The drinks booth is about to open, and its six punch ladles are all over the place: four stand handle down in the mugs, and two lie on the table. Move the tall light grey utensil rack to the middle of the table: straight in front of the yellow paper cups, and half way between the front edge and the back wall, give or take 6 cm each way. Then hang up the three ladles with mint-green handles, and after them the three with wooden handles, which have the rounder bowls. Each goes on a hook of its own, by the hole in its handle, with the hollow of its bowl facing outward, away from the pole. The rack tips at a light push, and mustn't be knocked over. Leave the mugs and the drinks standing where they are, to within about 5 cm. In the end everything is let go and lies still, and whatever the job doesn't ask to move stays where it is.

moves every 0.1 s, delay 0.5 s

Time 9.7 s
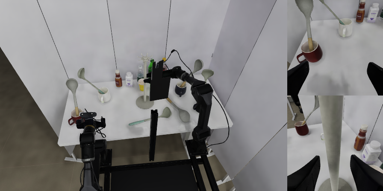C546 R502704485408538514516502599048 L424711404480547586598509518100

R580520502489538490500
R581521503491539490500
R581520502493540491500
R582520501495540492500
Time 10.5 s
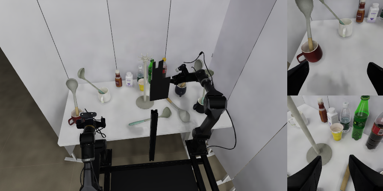C546 R549706484434556549565510575044 L424711404480547586598509518100

R584515495503539496500
R580514494504537496500
R563511498504528497500
R547508502504521498500
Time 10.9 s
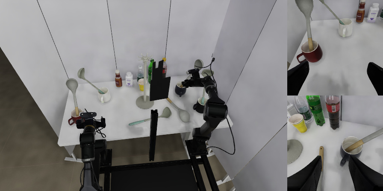C546 R576713484466563570592507539044 L424711404480547586598509518100

R527505503502511498500
R515505502501506499500
R507504501
R505504501
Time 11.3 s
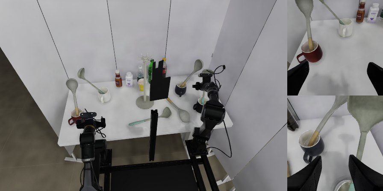C546 R601718483500562579600504497044 L424711404480547586598509518100

R504504501
R504504501
R503503501
R502502501
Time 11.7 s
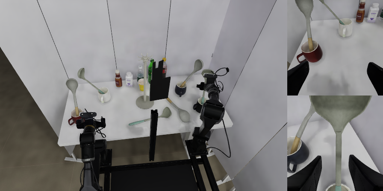C546 R609719483511559580599502485044 L424711404480547586598509518100

hold
hold
hold
hold
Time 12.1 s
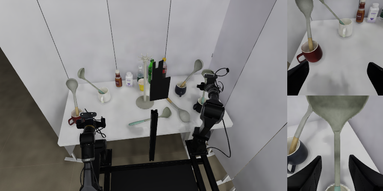C546 R610720483512559580599502483044 L424711404480547586598509518100

R502504506
R504508512500500499500
R505510517
R505509520
R504505520
R502502519
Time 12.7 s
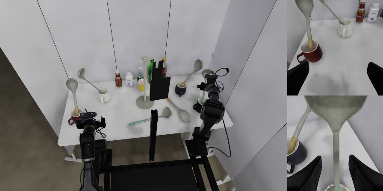C546 R610720484512559580599502483044 L424711404480547586598509518100

R500498513502499499460
R499495508502499499460
R499494505502499499471
R499494504502499499488
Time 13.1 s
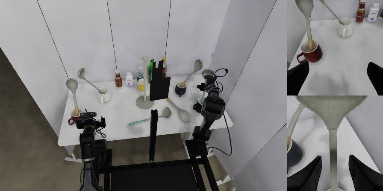C546 R613726488513561578598502482044 L424711404480547586598509518100

R499494504502499499488
R499494504501499499488
R499495503
R499496502
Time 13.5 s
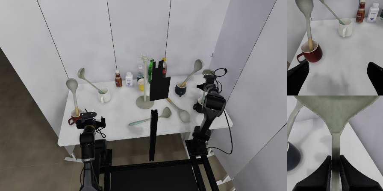C546 R613727491513560579598501482012 L424711404480547586598509518100

hold
hold
hold
hold
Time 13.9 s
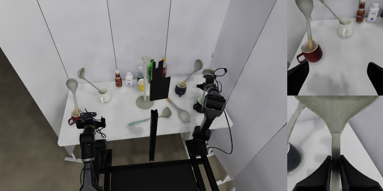C546 R613726492513559579598501483012 L424711404480547586598509518100

R500497500 L506502504497505499460
R500494501 L513504508493511499460
R500486503 L525507515488521499460
R500480504 L535508519484528499478
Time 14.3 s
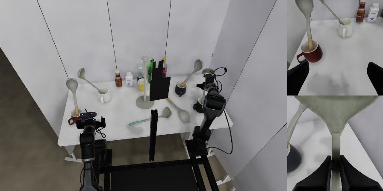C546 R613726492513559579599501483012 L424711404480547586598509518100

R500468506 L546509521483533501491
R500458508 L552509522483535503500
R500448509 L558508523486537507500
R501443509 L563508524490538510500
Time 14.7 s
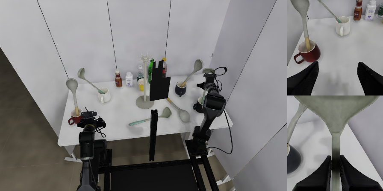C546 R613725492514559579598500482012 L426712405486551585599509511060

R491448504498496498490 L567508525496538515500
R480455500496492495490 L570508526501536518500
R456473491493481489490 L571508528507533521500
R438484483492473484490 L572508527511532521500
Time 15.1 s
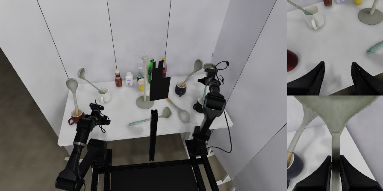C546 R614715496513560579599500483012 L439717413513568572596509473045

R426492477492467481490 L573508526515531521500
R424494475493464480490 L574508525518530521500
R424497473495463480490 L575508523521530520500
R425499472497462481490 L575508523523529520500
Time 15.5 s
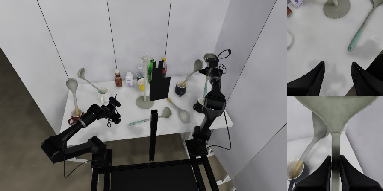C546 R610698498510560579599497489012 L460721421528579555572520434045

R425500471498462482490 L576506522525528519500
R425502470499461482490 L578506521526527519500
R423504469500461483490 L576505519526523519500
R422502468501461484490 L574504517526519518500
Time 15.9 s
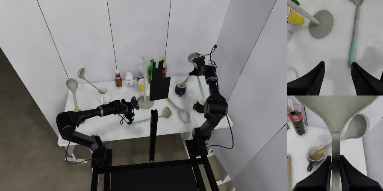C546 R587694492494565576594479526012 L482725431526579555536545419045

R420502469502462487490 L556503515521510514500
R419505470501464488490 L538502515517503511500
R417513476498471492490 L518500511510498506500
R417518480495477495490 L507498506505498502500
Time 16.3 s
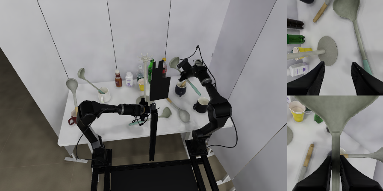C546 R562694484475569568568463563012 L507729440525571566496569428045

R419529487490489499490 L502497503502498500500
R422537492485499502490 L501497501
R436554491485504498490 L501497501
R448566489486504493490 L500497501
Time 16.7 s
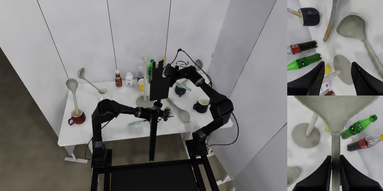C546 R535694473457572555530454583012 L525731445525561576474579445045

R469572484485505487490 L500498501
R483571481483507483490
R496553482484510485490
R503538484485511488490
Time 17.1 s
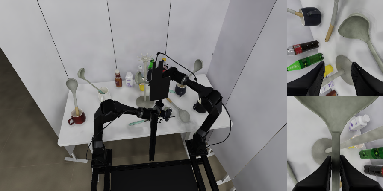C546 R508704468453578540517463591012 L526731446523559577473580447045

R505519490491508493490
R504508495495504497490
R502502497
R502501498
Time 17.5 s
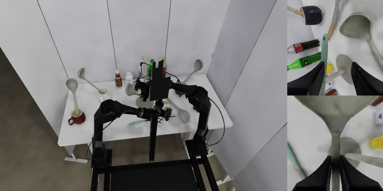C546 R497727462467590528518476596012 L526731446523559578474581447045

R502502497
R502502497
R502502498
R502502498
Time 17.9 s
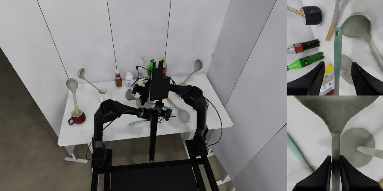C546 R498733459476594523523483596012 L526731446523559578474581447045

hold
hold
hold
L501505507
